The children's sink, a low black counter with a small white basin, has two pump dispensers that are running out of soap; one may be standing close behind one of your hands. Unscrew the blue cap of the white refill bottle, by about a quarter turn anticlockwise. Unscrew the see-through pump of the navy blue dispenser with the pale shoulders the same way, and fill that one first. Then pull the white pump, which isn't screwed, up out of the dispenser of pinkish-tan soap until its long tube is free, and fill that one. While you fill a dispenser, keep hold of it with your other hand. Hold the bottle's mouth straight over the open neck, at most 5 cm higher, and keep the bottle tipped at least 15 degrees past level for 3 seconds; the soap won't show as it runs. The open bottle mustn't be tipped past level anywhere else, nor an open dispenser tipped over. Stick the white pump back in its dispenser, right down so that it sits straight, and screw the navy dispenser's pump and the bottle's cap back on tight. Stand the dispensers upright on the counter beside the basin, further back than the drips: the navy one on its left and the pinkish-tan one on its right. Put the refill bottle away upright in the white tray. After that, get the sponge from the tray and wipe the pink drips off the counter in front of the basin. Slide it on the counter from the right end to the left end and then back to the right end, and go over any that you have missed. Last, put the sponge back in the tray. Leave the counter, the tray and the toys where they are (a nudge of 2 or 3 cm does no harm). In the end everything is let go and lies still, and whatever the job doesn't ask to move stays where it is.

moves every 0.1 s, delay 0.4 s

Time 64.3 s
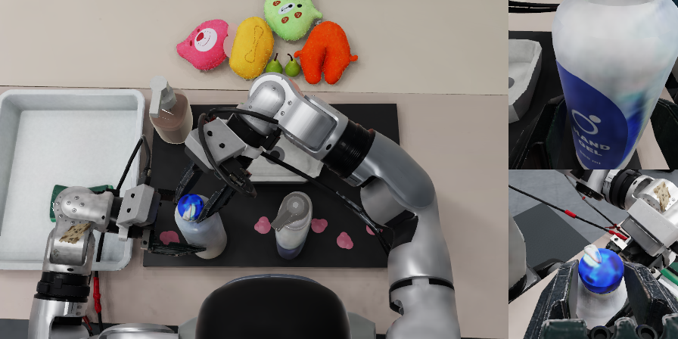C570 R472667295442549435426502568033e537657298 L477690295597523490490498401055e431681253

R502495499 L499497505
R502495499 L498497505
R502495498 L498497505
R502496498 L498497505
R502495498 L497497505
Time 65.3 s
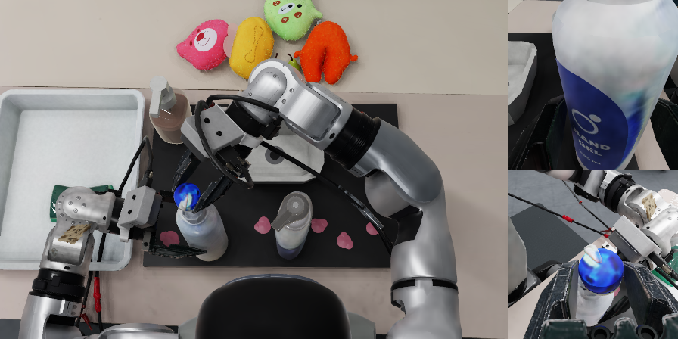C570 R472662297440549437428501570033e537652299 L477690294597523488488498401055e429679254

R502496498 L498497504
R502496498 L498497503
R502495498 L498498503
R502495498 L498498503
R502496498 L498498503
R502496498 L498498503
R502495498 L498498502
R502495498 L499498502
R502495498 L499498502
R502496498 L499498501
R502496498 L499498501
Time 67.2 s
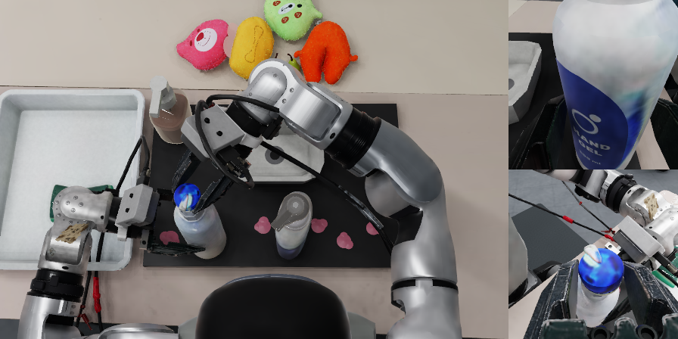C570 R472662296440549437428501569033e539651299 L476689295597523490490498401055e429678253

R501497499
R501497499
R501495499499512500490
R501493500499524500490
R508490498499534500490 L496492504500494500490
R514489497499539500490 L492484507500487500490e486480488
R532490499499542500490 L477478520500475500490e483474481
R545492500499542500490 L465475532501466499490
R560498503499539500490 L458470542502463498490
R567503503500534500490 L455468545502465499490
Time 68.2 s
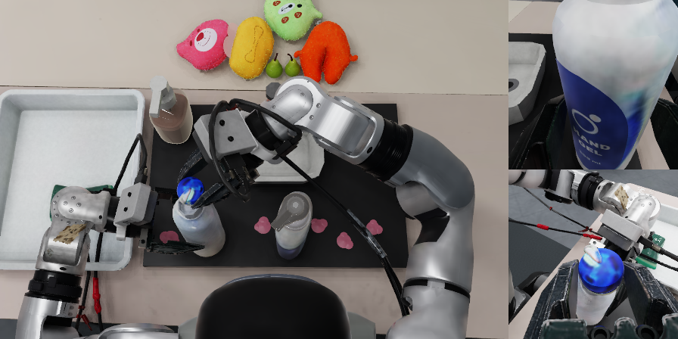C570 R475660299420549466462501592033e551653295 L475687296597524497497498400055e427676252

R569508505500530500490 L453469546501467500490
R565510505501525501490 L449473547500468499490
R563513507503521502490e524520434 L447481547500468499490
R563512512507519502490e509534445 L445489548500468499490
R565515517509519500490 L445506546500469500490
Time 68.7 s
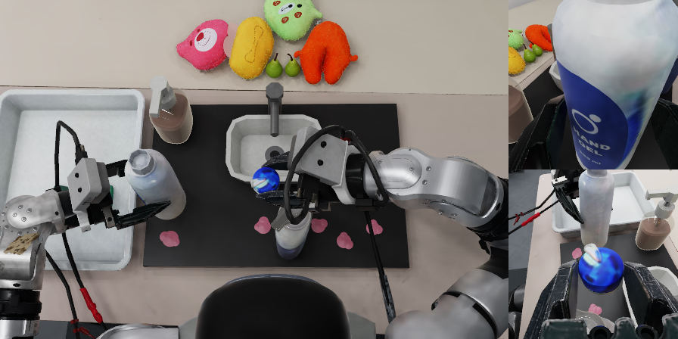C570 R502662303416551519524503597033e572657278 L458676312586525544546498411055e422668248

R569523519508519497490 L446520543499470500490
R566534517505517496490 L452539535498473501490
R563541516504516496490 L459548529499476502490
R557549513502513496490 L472546518499483503490
R551555511500511496490 L482539511500488503490
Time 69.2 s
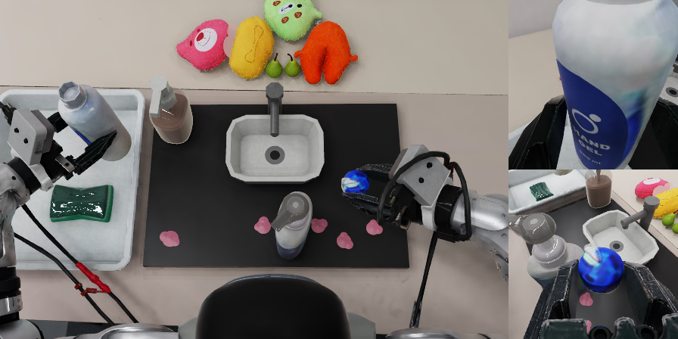C570 R529673307423547543552506585033e580668252 L437673332559523578580498440055e422667254

R542561508499510497490 L490528504500494503490
R535564506498509497490 L495520503501497502490
R523555502498508498490 L498510501
R515545500499508498490 L499506501
R506533497499504498490 L500506499498500502528
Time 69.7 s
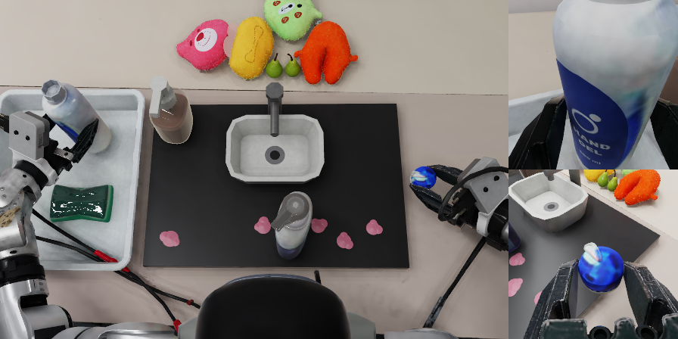C570 R554693314436546562570502571033e574678241 L427692340538526589592496462054e426674258

R502524497 L500507499498500501528
R499514496 L500506499498500501520
R498508495 L500504500
R498503496498499499533 L500504500
R498503496498499500533 L499504500
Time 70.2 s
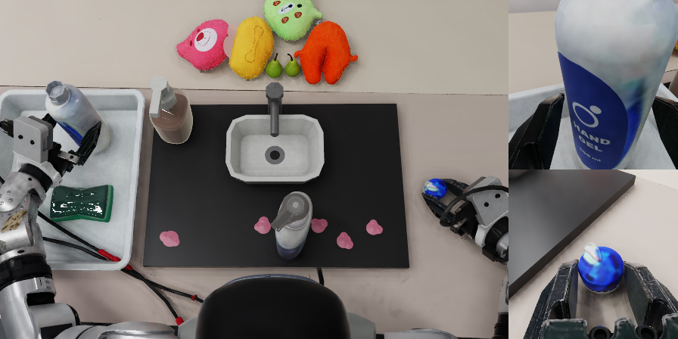C570 R560711316444547568578501563033e569684241 L426693341537524590593498462078e428676259

R498502496498499500523 L499503500
R498502496499498500505 L499503500
R498502496 L500502500
R498502496 L500502500
R498502495 L500503500
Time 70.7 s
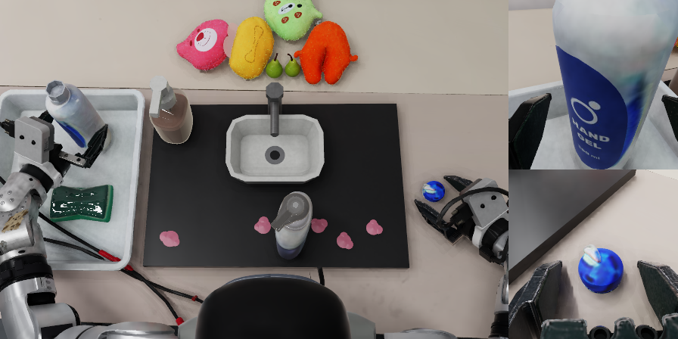C570 R560713316445547568578501562063e569685242 L426694341537525590593498463081e428676259

R498502495 L500502500
R498502496 L500502500
R499502496 L500502500
R499502496 L500502500
R499502496 L500502500
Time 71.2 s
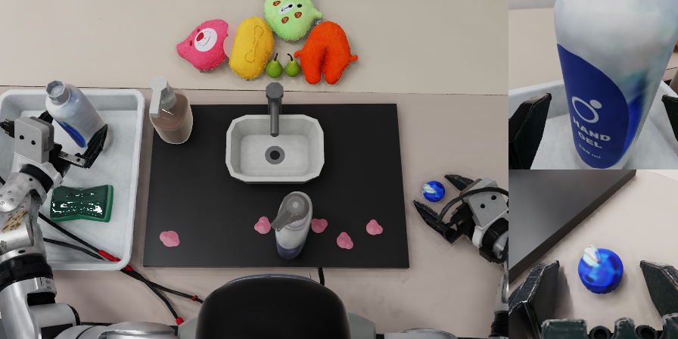C570 R560713316444547568578501563063e569685242 L426694341537525590593498463081e428676259

R499502496 L500502500
R499502496
R499502497
R499501497
R499501497
R499501497
R500502498
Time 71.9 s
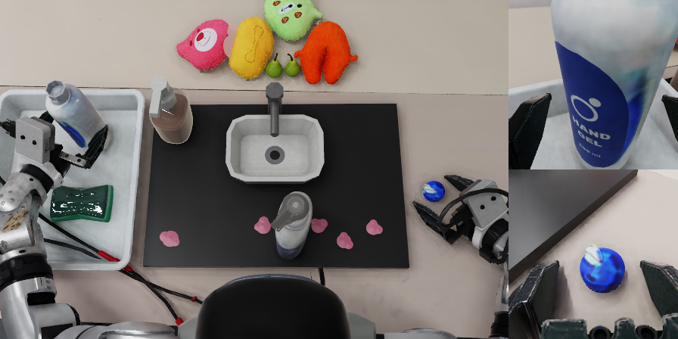C570 R560713316444547568578501563064e569685242 L426694340537526589593498462081e428676259

R500502498
R500502498
R500502498
R500501498
R500501498
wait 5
R505489493 L495496487
R510476487 L490491475
R509466485503497501500 L491483465501504500500
R504460489507492503500 L495476464502508499500
R480463489512480510500 L517474459502519499500
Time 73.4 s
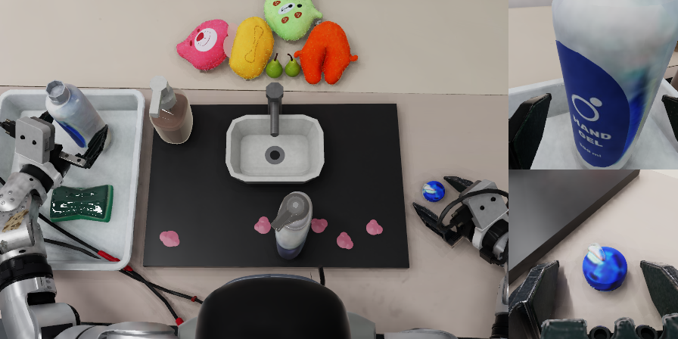C570 R560713314443548567577502564064e570684240 L426695339536527589593499463081e427675256

R459466488517469517500 L539473455502529500500
R442471488517462521506 L560477460501537501494
R435476487514459522506 L569483466500540502494
R429481488508457518509 L574489475498539503495
R427486489504455515507e495505548 L576496478496538505500
